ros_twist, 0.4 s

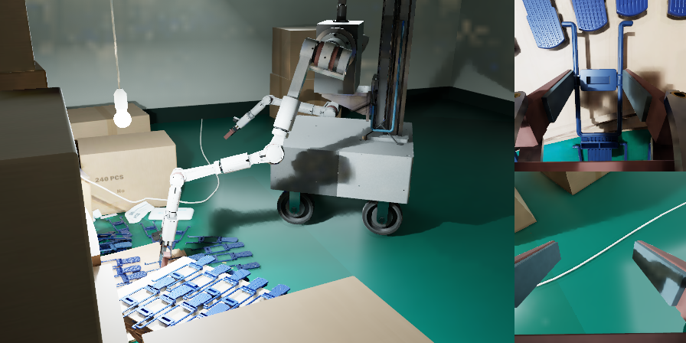R 703 -388 211, 72 2 -69, -1 -100 -4, 78. L 552 759 67, 18 12 -98, 53 -85 -1, 55. Base. Head 58 49. Camera -191 2133 975, 26 -90 -34, -96 -27 0

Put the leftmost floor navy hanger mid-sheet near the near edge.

right_twist: {linear: {x: 0.000, y: 0.000, z: 0.000}, angular: {x: 0.00, y: 0.00, z: 0.00}}
right_gripper: {position: 0.078}
left_twist: {linear: {x: 0.013, y: 0.024, z: -0.030}, angular: {x: 0.01, y: -0.03, z: 0.00}}
left_gripper: {position: 0.043}
cmd_vel: {linear: {x: 0.000, y: 0.000}, angular: {z: 0.000}}
head: {pan: 0.00, tilt: 0.00}
